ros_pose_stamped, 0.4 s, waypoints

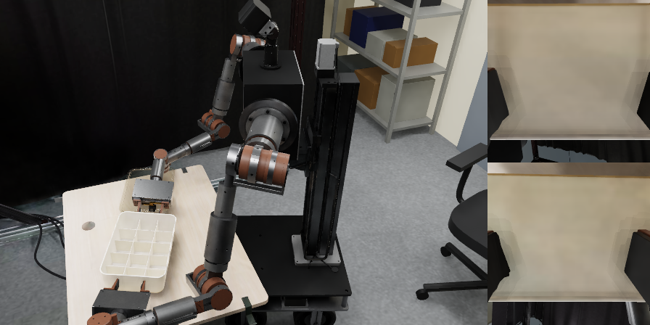R 504 144 85, 4 95 -30, -99 1 -11, 69. L 507 468 91, 2 -95 -30, 100 -1 10, 71. Base. Camera 175 1366 1153, -1 -83 -56, -100 1 0
right_pose: {position: {x: 0.5043, y: 0.1437, z: 0.0849}, orientation: {x: -0.589, y: 0.550, z: 0.385, w: 0.451}}
right_gripper: {position: 0.0688}
left_pose: {position: {x: 0.5070, y: 0.4680, z: 0.0912}, orientation: {x: 0.594, y: 0.547, z: -0.390, w: 0.442}}
left_gripper: {position: 0.0710}
base: {forward: 0.0000, left: 0.0000, turn_left: 0.000}

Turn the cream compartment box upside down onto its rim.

right_pose: {position: {x: 0.5007, y: 0.1453, z: 0.1039}, orientation: {x: -0.619, y: 0.490, z: 0.336, w: 0.514}}
left_pose: {position: {x: 0.5012, y: 0.4680, z: 0.1098}, orientation: {x: 0.621, y: 0.487, z: -0.344, w: 0.509}}
left_gripper: {position: 0.0716}
base: {forward: 0.0000, left: 0.0000, turn_left: 0.008}
